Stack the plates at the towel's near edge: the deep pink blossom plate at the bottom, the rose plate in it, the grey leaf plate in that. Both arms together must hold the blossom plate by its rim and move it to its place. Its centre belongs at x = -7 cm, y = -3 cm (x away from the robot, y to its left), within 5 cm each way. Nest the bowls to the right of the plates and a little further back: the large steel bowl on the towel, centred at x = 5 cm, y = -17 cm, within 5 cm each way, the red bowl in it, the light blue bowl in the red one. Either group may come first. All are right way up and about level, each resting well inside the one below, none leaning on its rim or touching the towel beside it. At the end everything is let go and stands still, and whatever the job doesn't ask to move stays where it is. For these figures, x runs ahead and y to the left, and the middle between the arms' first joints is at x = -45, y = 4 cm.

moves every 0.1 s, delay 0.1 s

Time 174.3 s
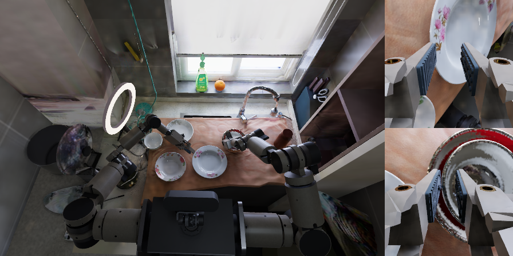C560 R548788394495586550594488531014e576672316 L496794378566569471564428474025e404745351

R499485500
R499488500
R499495500
hold
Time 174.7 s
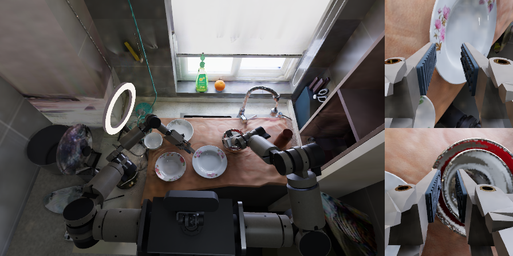C560 R547783394495586551594488531014e577670314 L496794378566569471564428474025e405745351

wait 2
L501494497500501501500e501498500
L501478488500502503500e503493501
L500460478500504505500e504488502
L496450473500505507500e508482502
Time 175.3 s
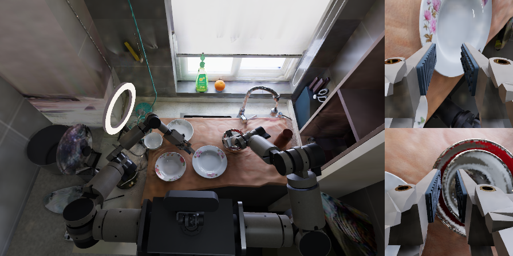C560 R547783394495586551594488531014e577670314 L496785372562572469567431472025e406742351

L490445471502503510500e509479501
L483446473506501512500e509479501
L479452478508499511500e509480500
L478460484508497510500e508482499
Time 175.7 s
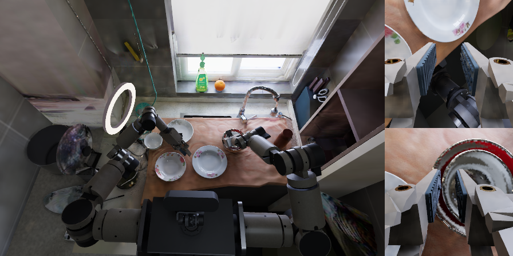C560 R547783394495586551594488531014e577670314 L488762361548584473577445467025e409734351

L481470491508496508500e506485499
L489482496505497504500e504491499
L497494498e501497500
hold
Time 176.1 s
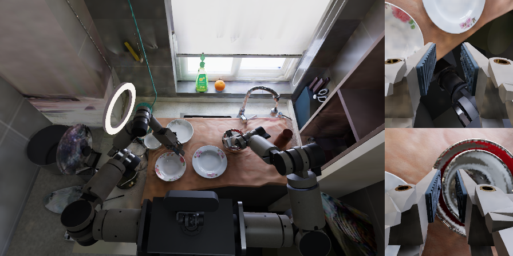C560 R547783394495586551594488531014e577670314 L483754359543589482582453467025e411729351

hold
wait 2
R499500500501496499500e502500500
R494502497504486495500e502499500
R486505491507475491500e502498500
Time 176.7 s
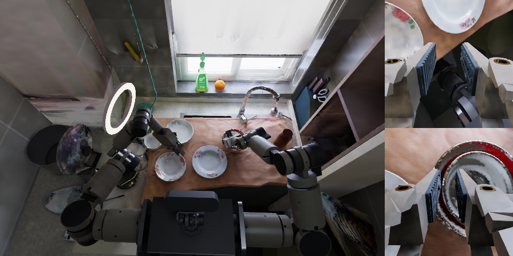C560 R546784394493585552590483540014e578670314 L483754359543589482582454467025e411729351

R476505483510465488500e503498500
R466504474512458488500e504497499
R456503463512455490500e504497499
R453500454512455493500e504497500
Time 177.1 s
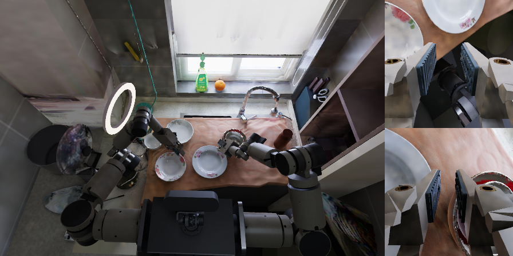C560 R531785383473578556546460579014e579669314 L483754359543589482582454467025e411729351

R456497451511460496500e505498500
R464496456509469499500e503498500
R479497472505482500500e501499500
R493499489501494500500e501499500
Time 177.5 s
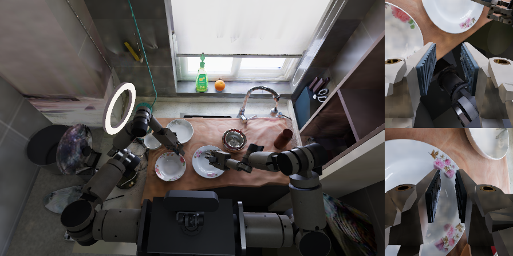C560 R515784367451572548505447585014e580668314 L483754359543589482582454467025e411729351

R499500498
hold
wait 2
R496502499502496500500e498502502
R485507495506487500500e496510511
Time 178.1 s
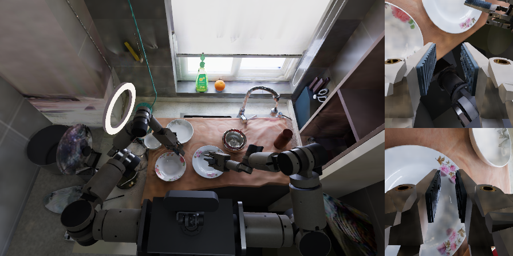C560 R514784366449572547503446584014e580670316 L483754359543589482582454467025e411729351

R472514487510476500500e494520521
R462518476512468501500e492528526
R459520464514464503500e491534528
R461518454514464506500e491537527
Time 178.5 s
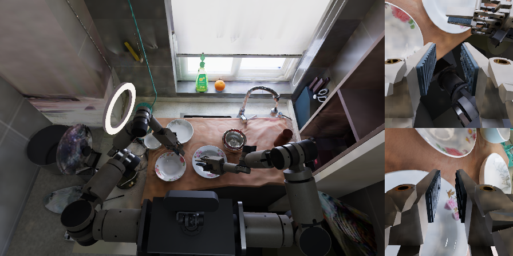C560 R498790356429562532469431565014e577680324 L483754359543589482582454467025e411729351

R468514450512467508500e492536522
R477509455509474508500e493529516
R488506471505485505500e495518509
R496503489502495502500e498507503
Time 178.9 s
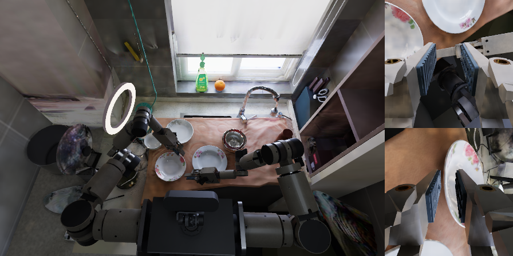C560 R488794339415551510456419540014e575691331 L483754359543589482582454467025e411729351

hold
hold
hold
hold
R497503503500500500512
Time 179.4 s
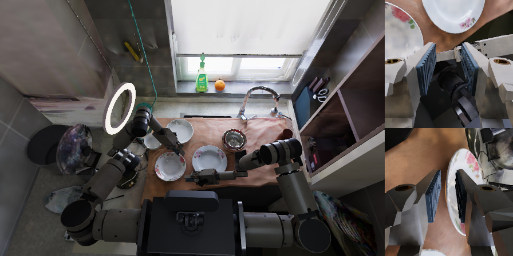C560 R487794339414551510456419539014e574693332 L483754359543589482582454467025e411729351

R494506505500500500512
R493506505500500500509
R493506505e507510509
R494505504e509511510
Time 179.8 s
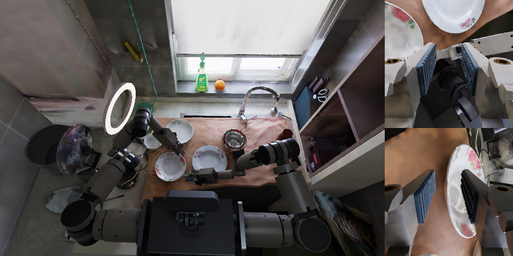C560 R485797341415551510456419538025e574695333 L483754359543589482582454467025e411729351

R495503504
R496503503
R496503503
R496503503e505507506
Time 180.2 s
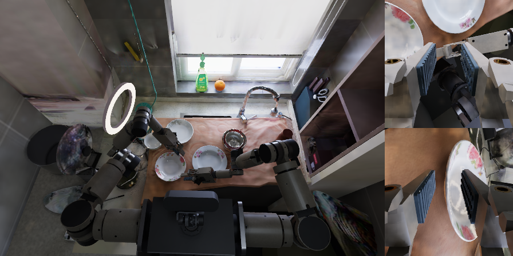C560 R483799343415551510456419539025e576699336 L483754359543589482582454467025e411729351

R497503502e507508507
R497503503
R497503503
R497502502
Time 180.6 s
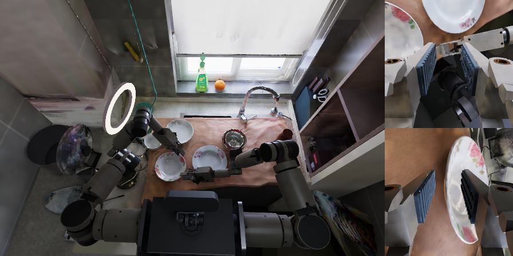C560 R482800344415551510456419539025e577701337 L483754359543589482582454467025e411729351

R497502501
R498502501e506506505
R498501501e507506505
R498500502
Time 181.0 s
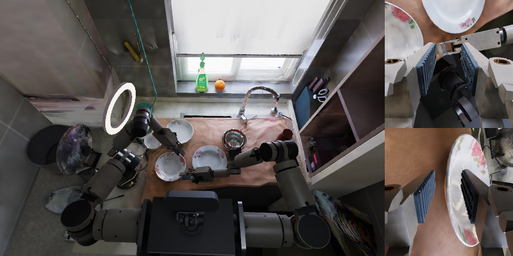C560 R481801344415551510456419539025e577703338 L483754359543589482582454467025e411729351

R498501502
R498502501
R498501501
R499501501
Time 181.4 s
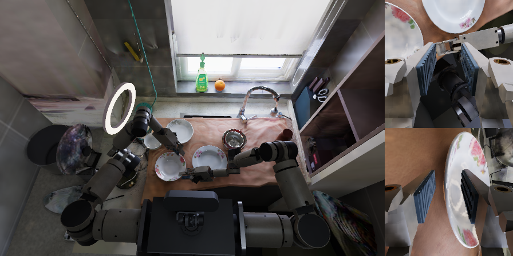C560 R480801345415551510456419539025e578704339 L483754359543589482582454467025e411729351

R499501501e506505504
R498501501e506506505
R498501502
R499501501
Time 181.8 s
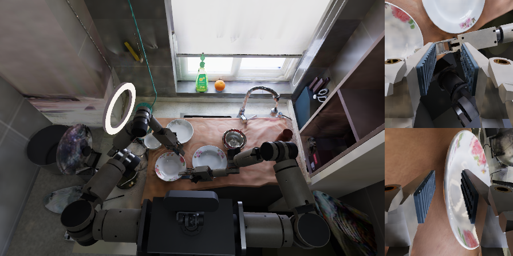C560 R480802345415551510456419539025e579705340 L483754359543589482582454467025e411729351

R499501501
R498501501
hold
hold
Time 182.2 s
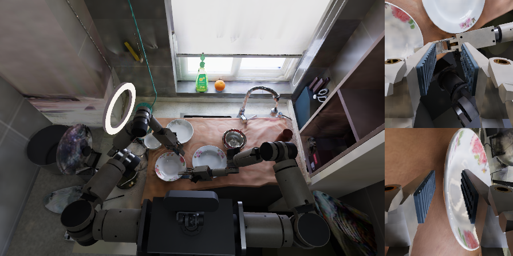C560 R479802346415551510456419539025e579706340 L483754359543589482582454467025e411729351

hold
hold
R500500500499500500475
R500500500499500500474
R500500501500500500484
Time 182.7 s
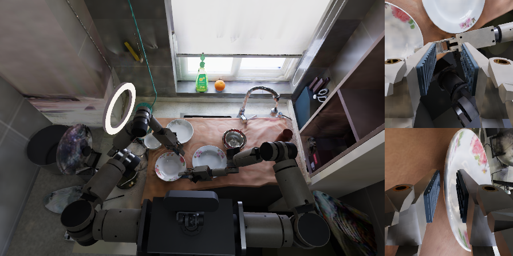C560 R479802346415551509456419539005e579706340 L483754359543589482582454467025e411729351

hold
hold
hold
R500494500
R500488500
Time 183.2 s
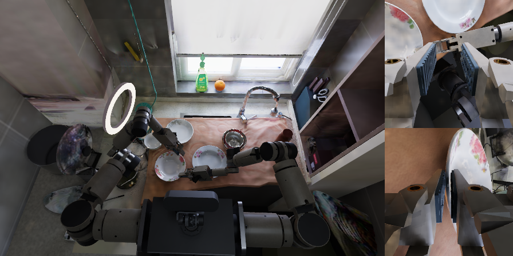C560 R479802346415551509456419539005e579705339 L483754359543589482582454467025e411729351

R500486500
R500486500
R500486501
R500486501
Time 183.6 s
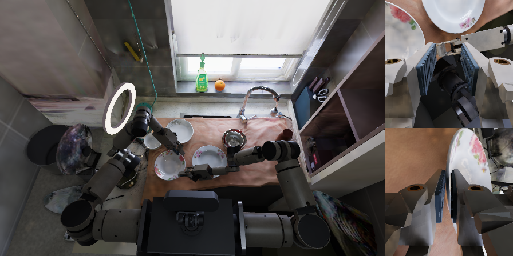C560 R479796346415551509456419540005e580700338 L483754359543589482582454467025e411729351

R500486500
R500486500
R500485501e507491498
R500486501e507492498
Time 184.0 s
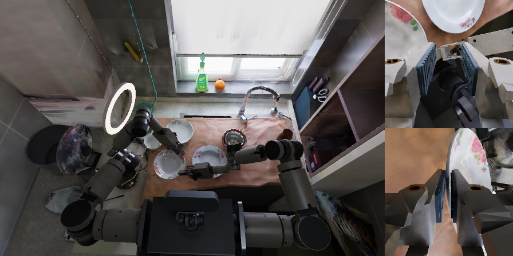C560 R479790346415551509456419539005e582695337 L483754359543589482582454467025e411729351

R499492501
hold
hold
hold
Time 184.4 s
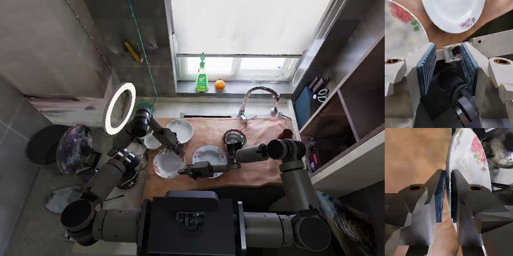C560 R479788346415551509456419539005e585694337 L483754359543589482582454467025e411729351

R507500505501500501496e505500501
R525502519503500502496e517500504
R549505532505499502496e531500507
R570507535504498502496e543500507
R585509527502498501496e550501505
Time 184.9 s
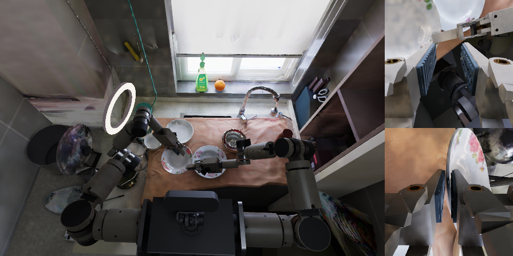C560 R499789356413548510458416534005e595694338 L483754359543589482582454467025e411729351

R590511513500498500496e552501501
R584510500497497500495e548502498
R569508492496498500495e538503497
R543505492497499500495e523502497
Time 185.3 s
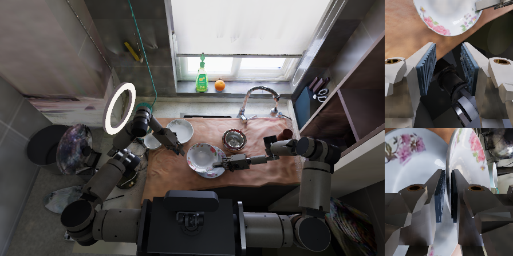C560 R534793356412547505457416534005e613695338 L483754359543589482582454467025e411729351

R516502497e509501499
R503500500
hold
hold
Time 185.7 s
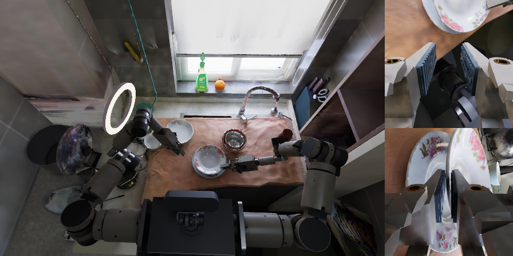C560 R538794355412547504457417535005e617695337 L483754359543589482582454467025e411729351

hold
R500502501
R500504501
R500504501
R500503501
R500503500
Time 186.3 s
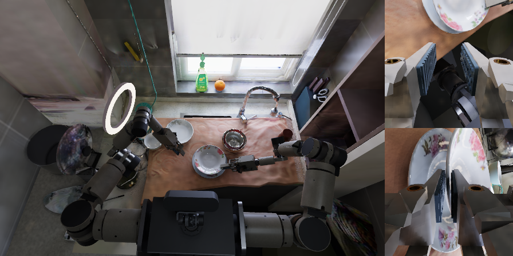C560 R538795355412547504457417535005e617696338 L483754359543589482582454467025e411729351

R500503500
R500503501
R500502501
R500502500501500500495
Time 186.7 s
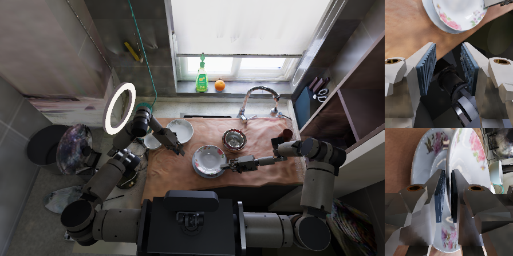C560 R538796356412547504457417535005e617697338 L483754359543589482582454467025e411729351

R500502500
R500502501
R500502501
R500502500
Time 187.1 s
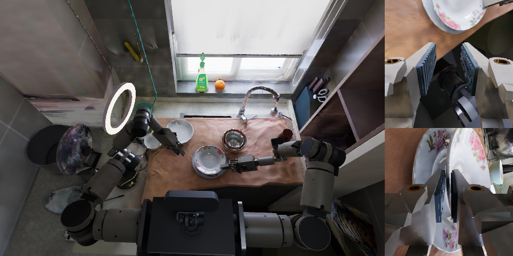C560 R538797356412547504457417534005e617698339 L483754359543589482582454467025e411729351

R500502500
R500503501
R500503501
hold
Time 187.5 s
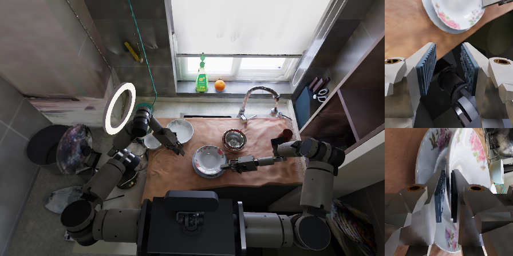C560 R538799356412547504457417535005e617699339 L483754359543589482582454467025e411729351

hold
hold
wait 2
R500500500501500501514
R500500500501500501508
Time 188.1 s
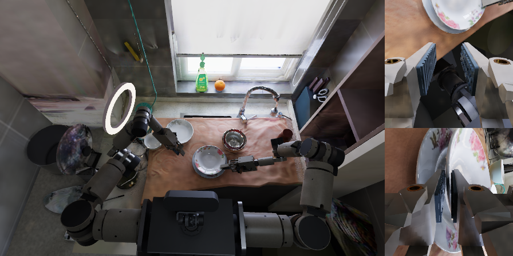C560 R538798356412547504457416534007e617699339 L483754359543589482582454467025e411729351

R500500500500500500506
hold
hold
hold
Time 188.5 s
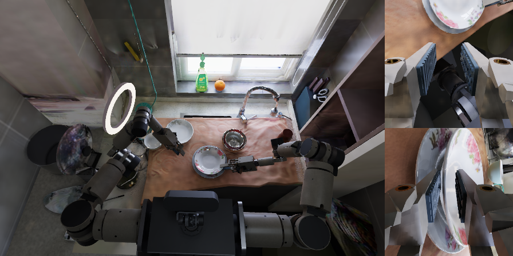C560 R538798356412547504457416534014e618699339 L483754359543589482582454467025e411729351

R503495498
R505490496
R506488496
R506488496
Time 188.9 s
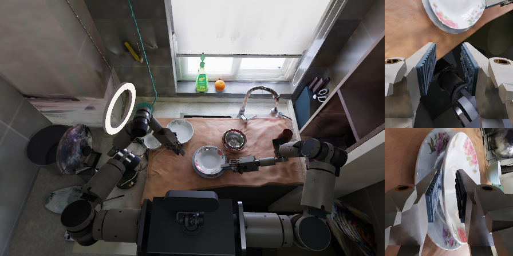C560 R540795355412547504457416534014e619697337 L483754359543589482582454467025e411729351

R506489495
R507489495
R506490497
R502489499
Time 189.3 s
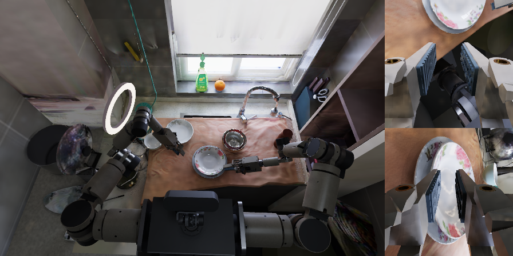C560 R542791353412547504457416534014e621692335 L483754359543589482582454467025e411729351

R500487500
R500486500
R500486500
R500486500
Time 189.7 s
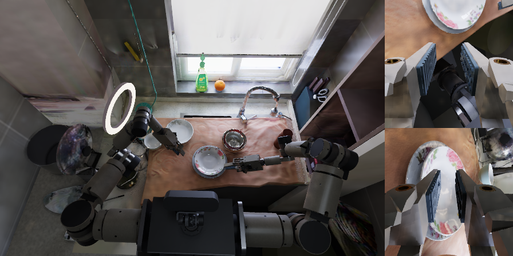C560 R542785353412547504457416534014e621687332 L483754359543589482582454467025e411729351

R500486500
R500486500
R500492500
R500498500
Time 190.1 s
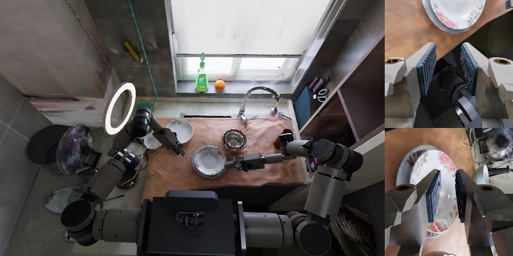C560 R542780353412547505457416534014e620683329 L483754359543589482582454467025e411729351

hold
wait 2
R498501505500501499500e497500501
R491506517500504497500e491501503
R481511532501507496500e482504507
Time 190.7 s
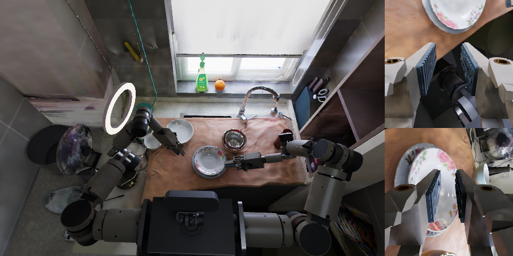C560 R541781356413549507456417535014e617683330 L483754359543589482582454467025e411729351

R471514544502510495500e473507510
R461515551502513495500e466509511
R451512553501515496500e461511510
R444509551499517498500e457513509
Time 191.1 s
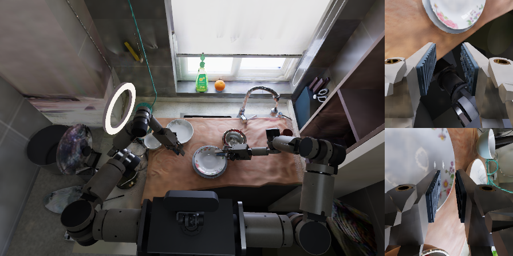C560 R525787379420555525458420542014e604687334 L483754359543589482582454467025e411729351

R438506544497519500500e455515506
R434504533494520502500e455516503
R434502520491520504500e455516500
R437501508488519505500e458515497
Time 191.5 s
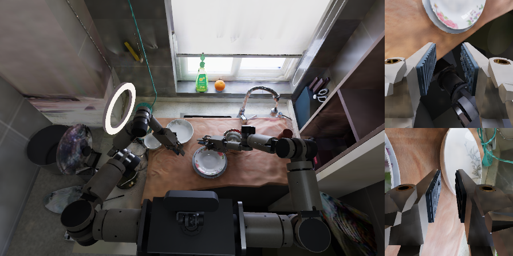C560 R499789396430556544476423560014e586693336 L483754359543589482582454467025e411729351

R442502497487517506500e462515495
R449503488487515506500e467513493
R459504484487512504500e473510493
R470503484490508503500e481507494
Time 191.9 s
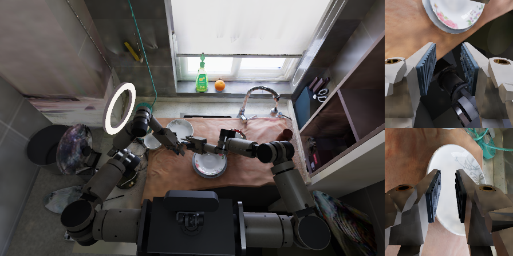C560 R478790393437560548498436577014e572698334 L483754359543589482582454467025e411729351

R482501489495504502500e489504496
R494501496e497502499
hold
hold
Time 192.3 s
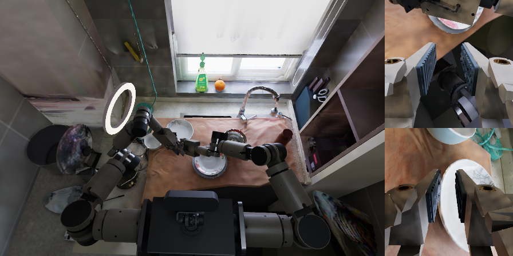C560 R473790391437561548502440580014e568699333 L483754359543589482582454467025e411729351

hold
hold
R500505502500500500512
R500510504500500500512
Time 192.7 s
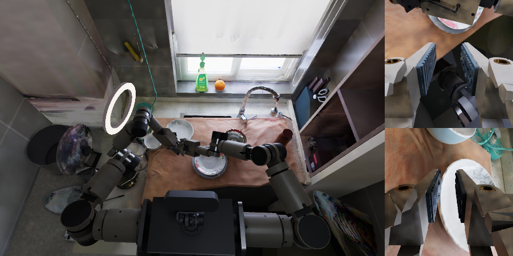C560 R473791391437561548502439580017e568700333 L483754359543589482582454467025e411729351

R500512503500500500509
R500511502
R500510502
R500509502
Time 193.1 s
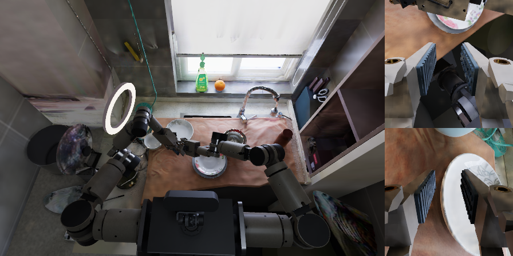C560 R473796393437561548502439580025e567704334 L483754359543589482582454467025e411729351

R500506502
R500505503
R499505503
R499505503
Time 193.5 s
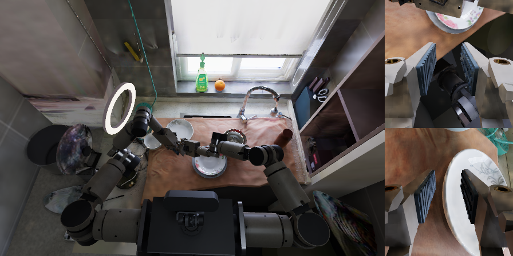C560 R473798394437561548502439580025e568707336 L483754359543589482582454467025e411729351

R500505503
R500504503
R500503502
R500503502
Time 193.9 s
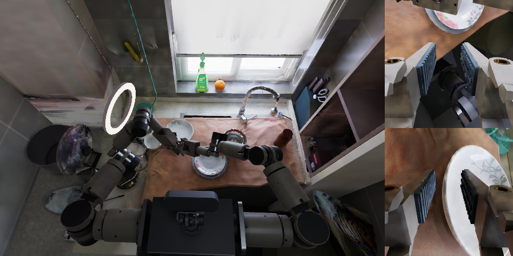C560 R473800395437561548502440580025e568710337 L483754359543589482582454467025e411729351

R500503502
R500503502
R500503502
R500502501
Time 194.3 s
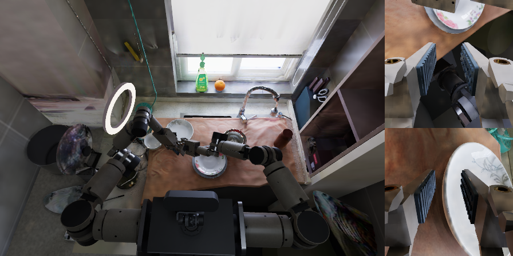C560 R473801396437561548502439580025e569712338 L483754359543589482582454467025e411729351

R500502501
R500502502
R500502501
R500502501
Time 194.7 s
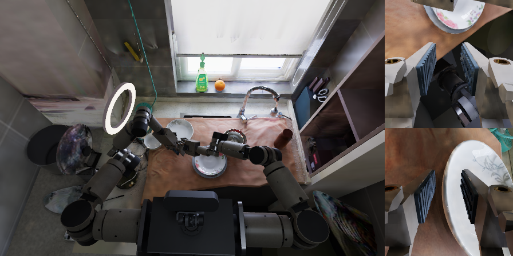C560 R473802396437561548502439580025e569713338 L483754359543589482582454467025e411729351

R500502501
R500502501
R500502502
R500502502
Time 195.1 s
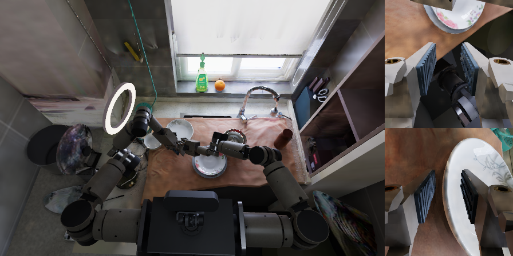C560 R473803397437561548502439580025e570714339 L483754359543589482582454467025e411729351

R500502501
hold
hold
hold
